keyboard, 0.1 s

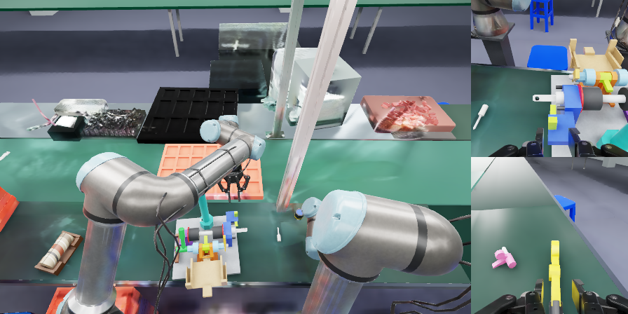R 502 931 397, 78 58 -22, -25 -3 -97, 37. L -6 837 553, 7 74 -67, -99 0 -10, 32. Camera 974, 0 73 68, 100 0 0

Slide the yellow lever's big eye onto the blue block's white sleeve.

R> d1 x1 L> d1 x1
